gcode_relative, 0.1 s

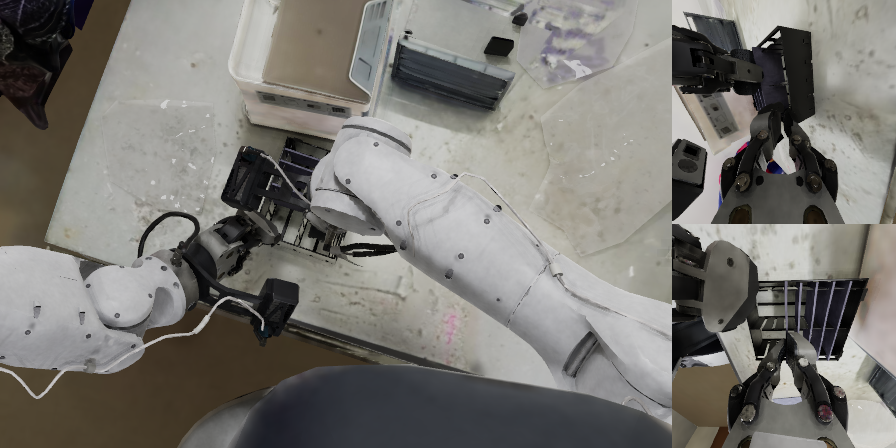R 393 80 60, 3 21 -98, 98 -19 -1, 1. L 364 147 58, 59 -52 -62, -57 27 -77, 0. Camera 182 29 1099, 19 3 -98, 14 -99 0

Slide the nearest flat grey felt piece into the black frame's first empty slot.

T1 G91 G1 X0.4 Y0.0 Z-1.4 A0.0 B0.0 C0.0 S0.0
